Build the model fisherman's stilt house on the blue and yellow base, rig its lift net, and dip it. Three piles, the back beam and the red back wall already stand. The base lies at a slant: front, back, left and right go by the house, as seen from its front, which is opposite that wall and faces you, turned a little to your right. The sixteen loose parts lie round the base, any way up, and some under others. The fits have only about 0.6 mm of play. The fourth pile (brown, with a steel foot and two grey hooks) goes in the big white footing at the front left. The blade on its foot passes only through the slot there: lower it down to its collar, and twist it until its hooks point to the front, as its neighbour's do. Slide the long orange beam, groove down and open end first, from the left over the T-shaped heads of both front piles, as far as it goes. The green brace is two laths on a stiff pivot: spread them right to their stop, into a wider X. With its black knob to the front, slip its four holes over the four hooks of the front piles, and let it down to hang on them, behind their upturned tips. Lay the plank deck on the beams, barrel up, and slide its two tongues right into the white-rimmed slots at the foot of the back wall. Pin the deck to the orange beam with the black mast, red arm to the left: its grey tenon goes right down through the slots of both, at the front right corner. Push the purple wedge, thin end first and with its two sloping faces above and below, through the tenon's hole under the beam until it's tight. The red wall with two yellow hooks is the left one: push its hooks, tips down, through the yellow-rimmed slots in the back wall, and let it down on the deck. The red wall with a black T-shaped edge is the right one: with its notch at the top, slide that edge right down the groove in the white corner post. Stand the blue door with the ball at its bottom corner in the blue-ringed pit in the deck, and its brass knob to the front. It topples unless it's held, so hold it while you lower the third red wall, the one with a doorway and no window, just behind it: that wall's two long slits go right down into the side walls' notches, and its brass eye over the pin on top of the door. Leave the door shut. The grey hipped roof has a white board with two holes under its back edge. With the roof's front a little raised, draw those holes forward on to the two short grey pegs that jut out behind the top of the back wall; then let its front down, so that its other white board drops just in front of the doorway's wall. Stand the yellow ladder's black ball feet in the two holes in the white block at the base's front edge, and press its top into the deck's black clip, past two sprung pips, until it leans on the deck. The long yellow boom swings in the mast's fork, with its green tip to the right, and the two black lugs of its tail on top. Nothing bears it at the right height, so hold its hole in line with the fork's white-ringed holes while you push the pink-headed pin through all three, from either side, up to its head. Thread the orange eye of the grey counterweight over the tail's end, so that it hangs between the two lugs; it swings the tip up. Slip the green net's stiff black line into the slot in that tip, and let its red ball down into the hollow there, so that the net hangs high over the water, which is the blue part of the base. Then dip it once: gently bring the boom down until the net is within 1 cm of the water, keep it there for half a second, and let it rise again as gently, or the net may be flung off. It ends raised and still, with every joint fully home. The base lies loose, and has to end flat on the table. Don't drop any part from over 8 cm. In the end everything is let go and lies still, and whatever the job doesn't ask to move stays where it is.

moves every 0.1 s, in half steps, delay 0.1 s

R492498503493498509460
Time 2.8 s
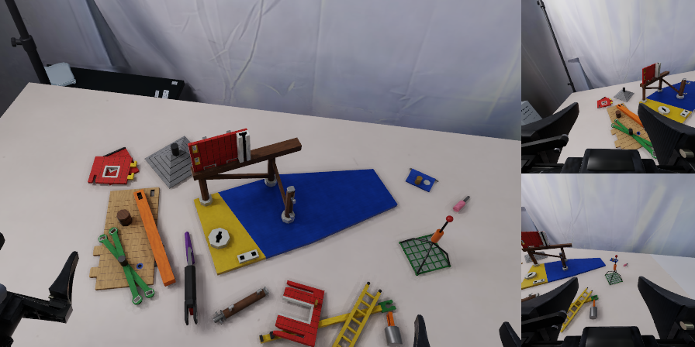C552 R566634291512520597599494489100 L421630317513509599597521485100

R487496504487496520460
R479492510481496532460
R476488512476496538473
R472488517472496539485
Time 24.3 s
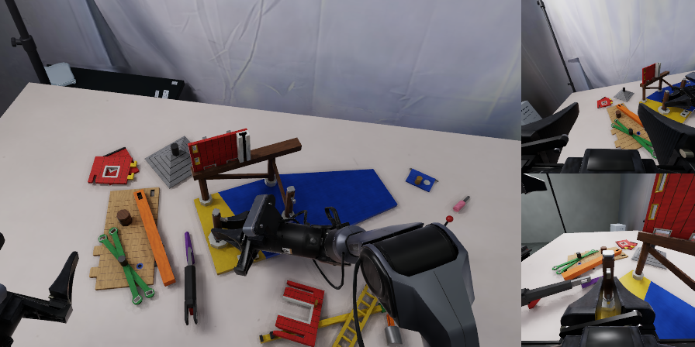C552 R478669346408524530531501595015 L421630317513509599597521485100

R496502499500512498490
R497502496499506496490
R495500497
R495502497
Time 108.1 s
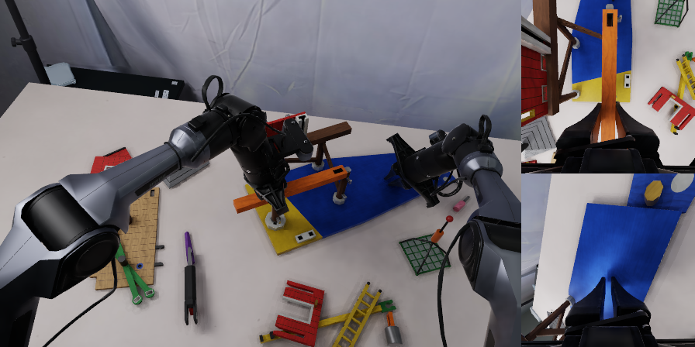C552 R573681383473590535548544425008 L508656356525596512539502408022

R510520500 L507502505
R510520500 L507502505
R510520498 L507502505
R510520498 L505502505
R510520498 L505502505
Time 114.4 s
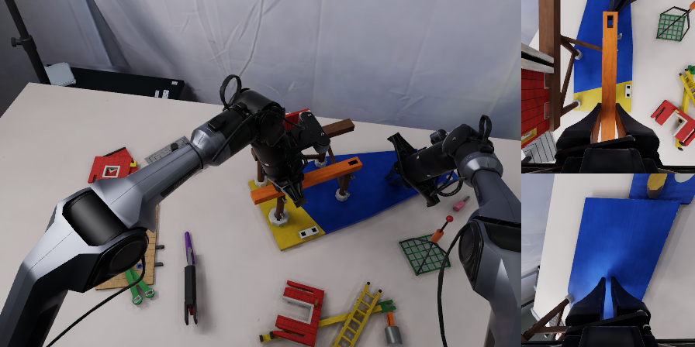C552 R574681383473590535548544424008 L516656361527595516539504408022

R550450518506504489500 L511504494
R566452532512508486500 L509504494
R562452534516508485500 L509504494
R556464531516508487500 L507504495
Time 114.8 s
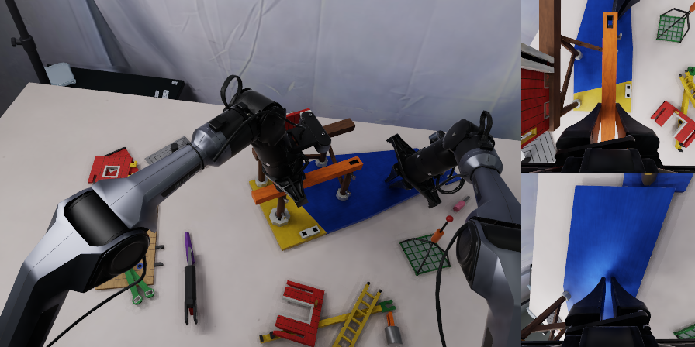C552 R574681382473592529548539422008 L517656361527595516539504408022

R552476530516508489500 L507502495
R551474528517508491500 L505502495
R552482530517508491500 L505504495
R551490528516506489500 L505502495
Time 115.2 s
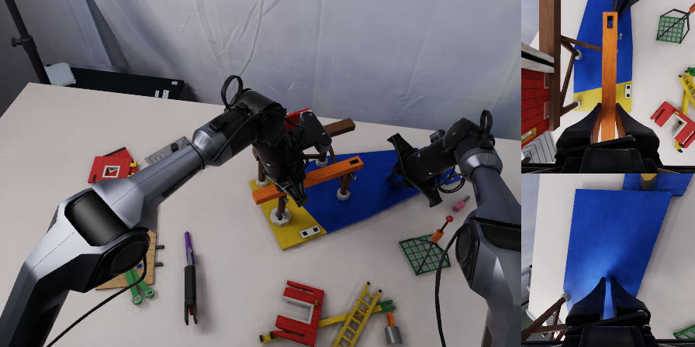C552 R574681382473592529548539422008 L517656361528595516540504408022

R549496528516506489500 L503502495
R549494526516508489500 L503502495
R548500522515508491500
R546506521511508492500
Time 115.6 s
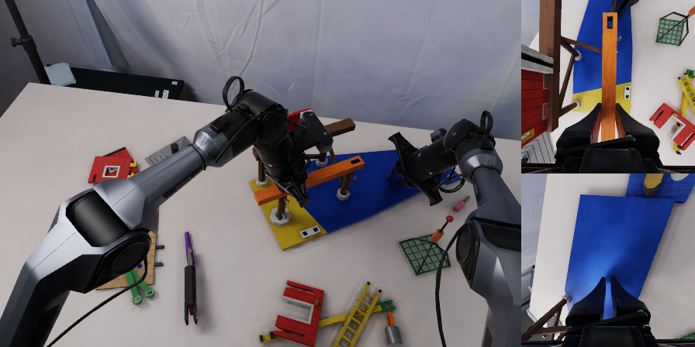C552 R575681383474591532549541423008 L517656361528595516541504409022

R545512517511506492500
R545516517509506490500
R545516515509506490500
R545514513507508491500
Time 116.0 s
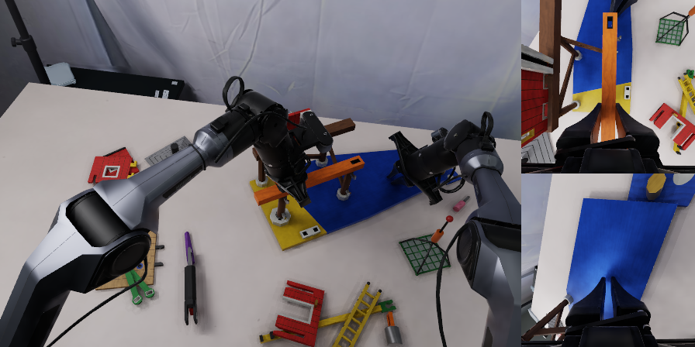C552 R575681384474590534549543424008 L518656361528595516541504409022

R545514513507508491500
R544514511507506491500
R544514511507506491500
R544514511507506491500
R544514511505506491500
R542514509505508491500
R542514509505508493500
R542514509505508493500
R544514509505506491500
R544514509505506491500
R542514509505506491500
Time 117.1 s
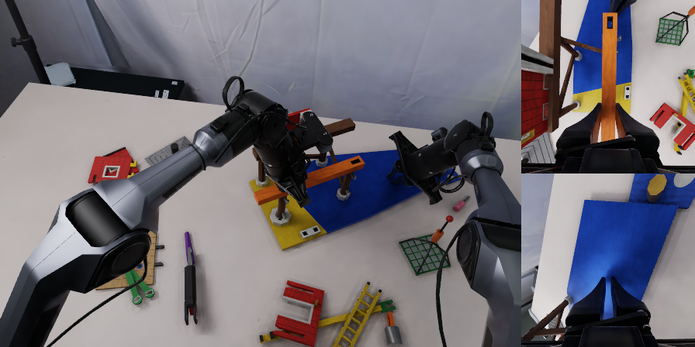C552 R575681385474590535549543424008 L518656361528595516540504409022

R500500500500500500500
hold
R506502501
R511502502
R511508502
R511514502
R511520502
R509522503
R508520501
R508520501
R509518503
R509520503
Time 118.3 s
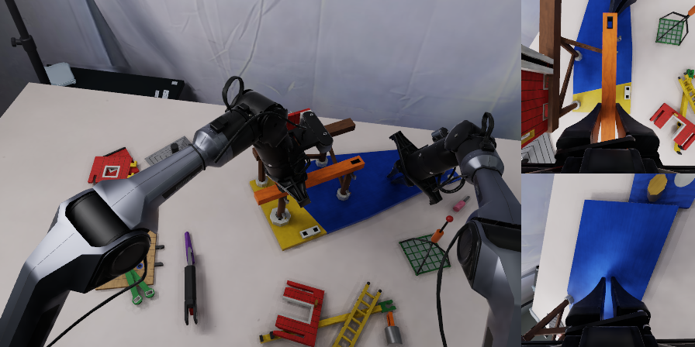C552 R575681385473590535548544424008 L518656361528595516540504409022

R509520503
R509518503
R509518503
R509520503
R508520501
R508520501
R509518503
R509520503
R509520503
R510492500
R512464500
R521456503501504496500
R529446505503504493500
R545450515508506488500
R559456525514508486500
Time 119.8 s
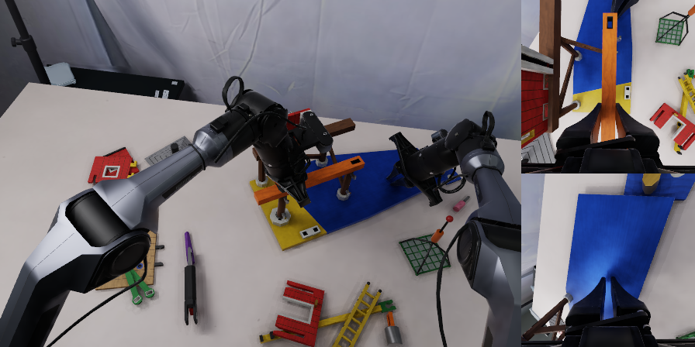C552 R575681383472591531547541422008 L518656361528595516540504409022

R553466528516508487500
R549476528516506489500
R549476526514506489500
R549484526516506489500
R549490526514506489500
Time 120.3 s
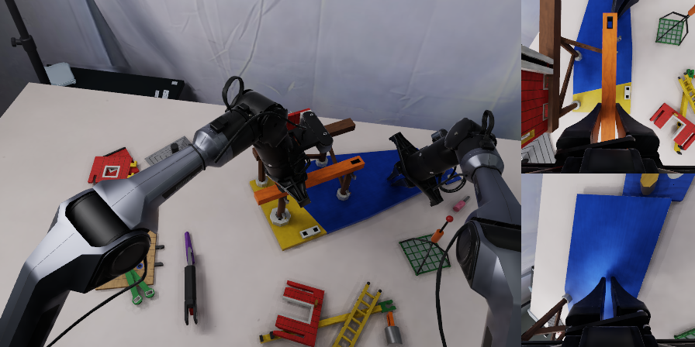C552 R575681383473591530548540422008 L518656361528595516540504409022

R549496526514506489500
R546496523514508489500
R546500523512508490500
R546506521512508490500
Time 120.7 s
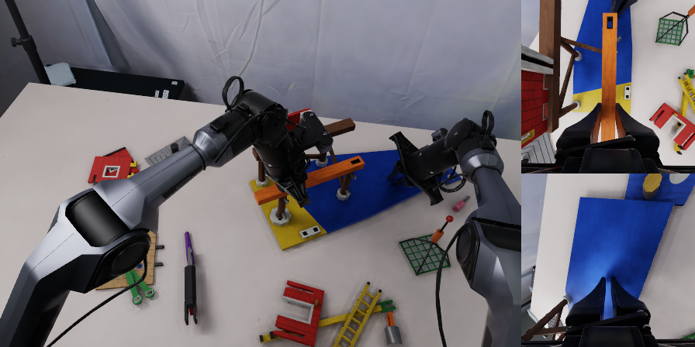C552 R575681384474591532548541423008 L518656361528595516540504409022

R546512519511506492500
R545516517509506492500
R543514513509506492500
R543514513507506491500
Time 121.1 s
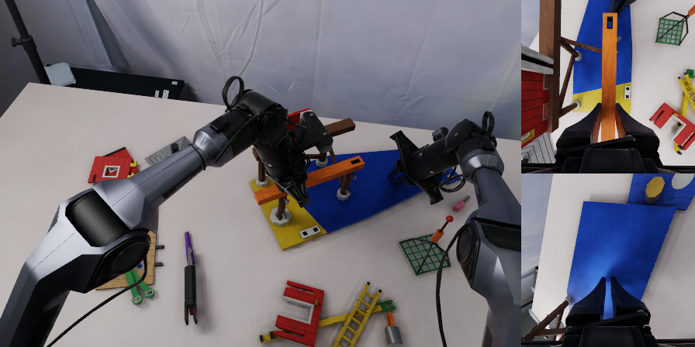C552 R576681385474590534548543424008 L518656361528595516540504409022

R542514511507506491500
R542514511507506491500
R542514511507506491500
R542514511505506491500
R542514509505506491500
R542514509505506491500
R542514509505506491500
R542514509505506491500
R542514509505506491500
R542514509505506491500
R542514509505506491500
R500500500500500500500
hold
R506502501
R511502502
R511508502
R509514503
R509520503
R509522503
R508522501
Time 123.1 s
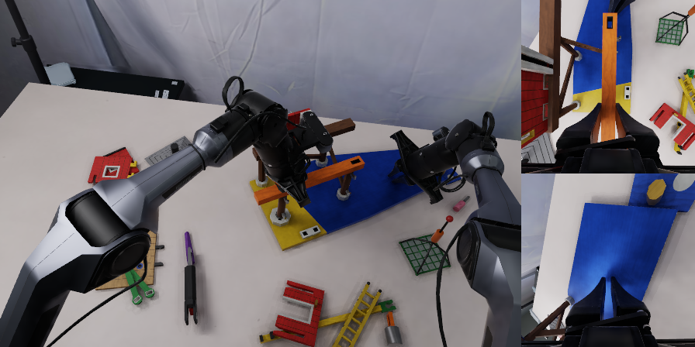C552 R576681385474590535548544424008 L518656361528595516540504409022

R508520501
R508520501
R509520503
R509520503
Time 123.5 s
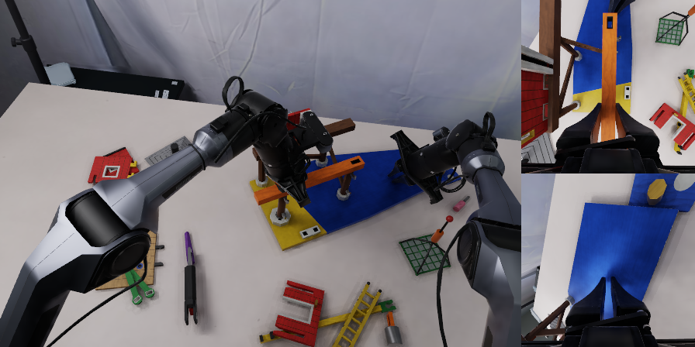C552 R576681385473590535548544424008 L518656361528595516540504409022

R509518503
R508520501
R508520501
R509520503
R508520501
R509518503
R509518503
R508520501
R508520501 L493500505502500498490
R509518503 L488498510503500495490
R509520503 L489498510
R509520503 L493498509499500496490
R508520501 L493498509
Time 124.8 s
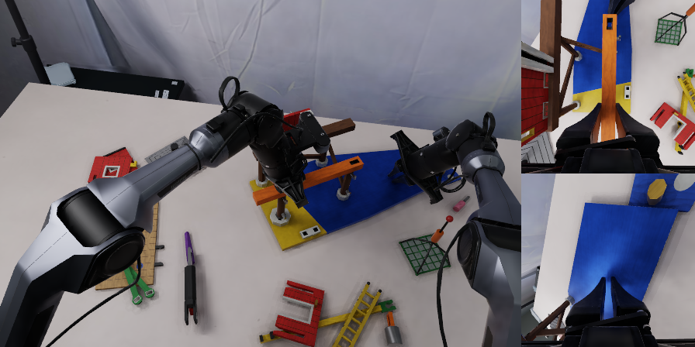C552 R576681385473590535548544424008 L517656361530594517540504408022

R508520501 L493500509496500499490
R508520501 L496500511495500497490
R508520501 L497500509500500498490
R509518503 L499500508504500501490
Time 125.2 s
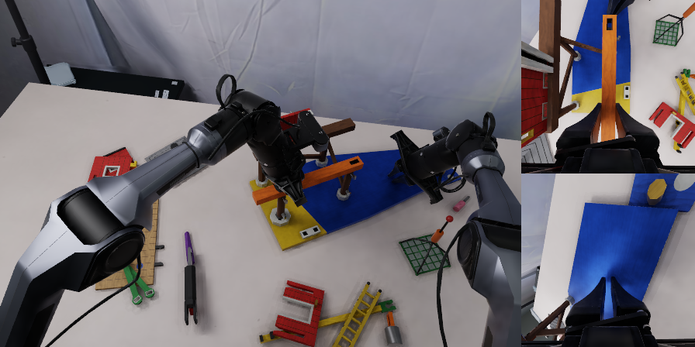C552 R576681385473590535548544424008 L517656361531594514539501408022

R509518503 L499502508506498501490
R509518503 L497502507507498503490
R508520501 L495502507504498501490
R508520501 L495500509500498500490
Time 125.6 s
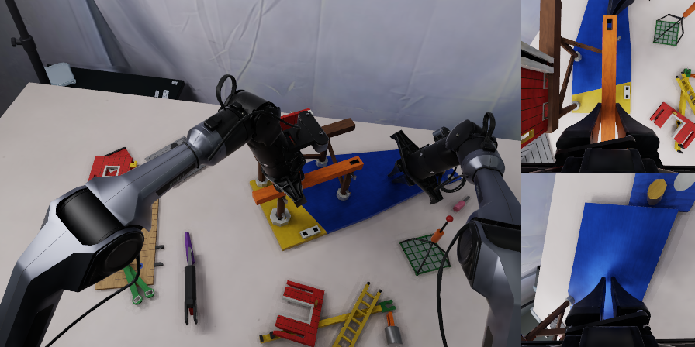C552 R576681385473590535548544424008 L517656361531594515539502408022

R508520501 L495498509498498500490
R509520503 L495496509496498499490
R508520501 L497494509500498500490
R509518503 L499494508504498501490
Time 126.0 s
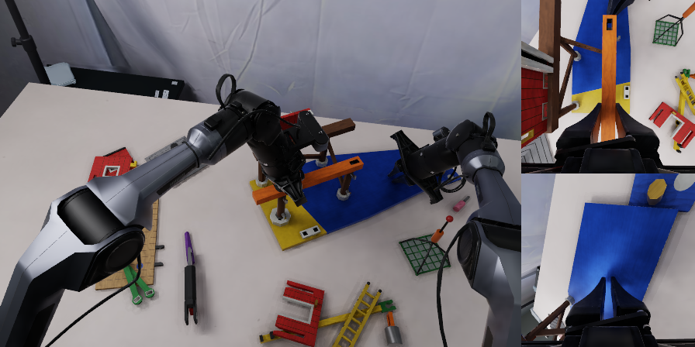C552 R576681385473590535548544424008 L517656361531594514539501408022

R509520503 L499496508506498501490
R508520501 L499498508509498503490
R508520501 L497500509504498501490
R509520503 L495502509500498500490
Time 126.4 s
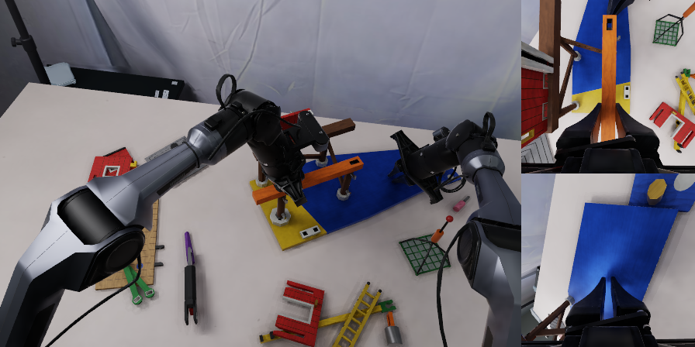C552 R576681385473590535548544424008 L517656361531594515539502408022

R509520503 L495502509
R508518501 L495500509
R508520501 L497500509
R509518503 L498500511
R509518503 L498500511
R508520501 L497500509
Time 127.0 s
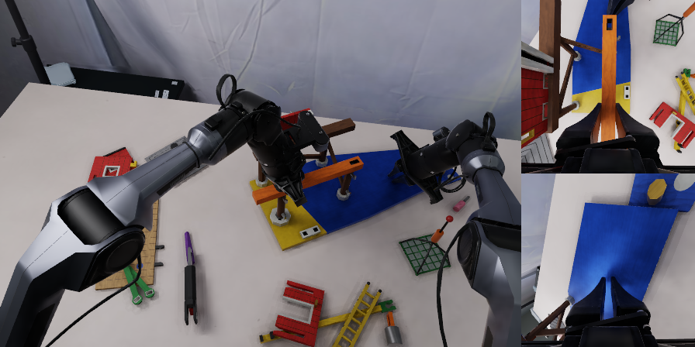C552 R576681385473590535548544424008 L517656361531594515539501408022

R508520501 L497500507
R508520501 L497500507
R509520503 L497500505
R509520503 L497500505
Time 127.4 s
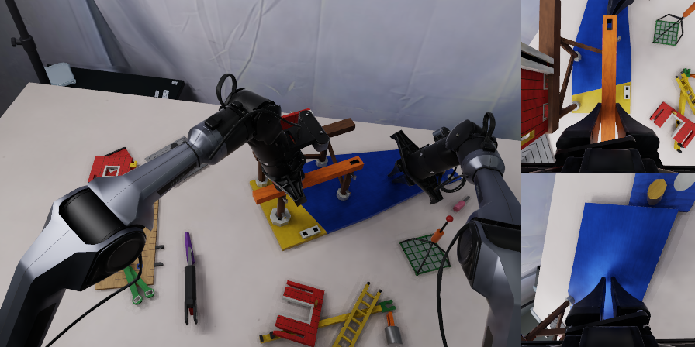C552 R576681385473590535548544424008 L517656361531594514539501408022

R508520501 L497500505
R508520501 L497500505
R509520503 L498500502
R509518503
R508520501 L500498500504500499490
R508520501 L498496500508500497490
R509518503 L498498500506500497490
R509520503 L497498505499498496490
R508520501 L497500505
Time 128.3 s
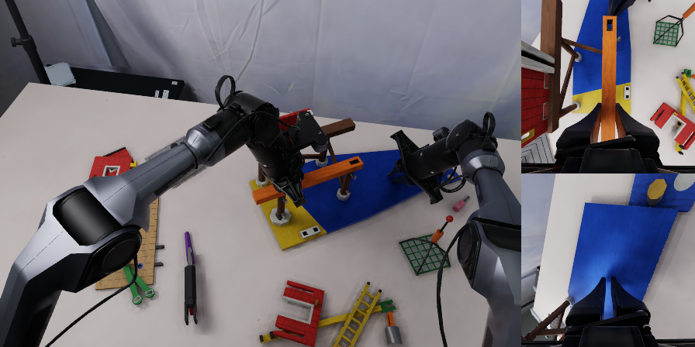C552 R576681385473590535548544424008 L517656361532593516539502408022

R508520501 L498500502495500497490
R509518503 L500502502500500498490
R508520501 L502502500504500499490
R508520501 L502502500506500501490
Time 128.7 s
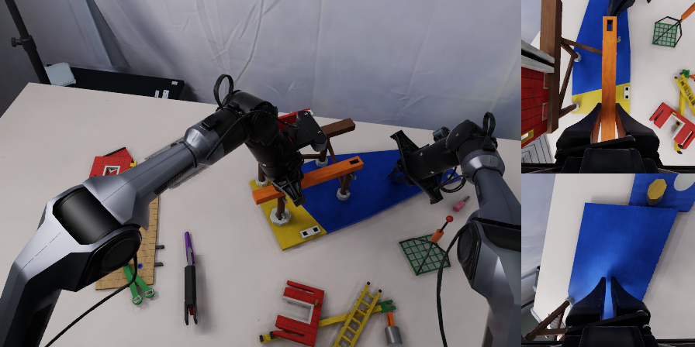C552 R576681385473590535548544424008 L517656361533593515539501408022

R509520503 L502502502506500501490
R509520503 L499502504502500502490
R508518501 L497500507500500500490
R508520501 L499498506498498498490
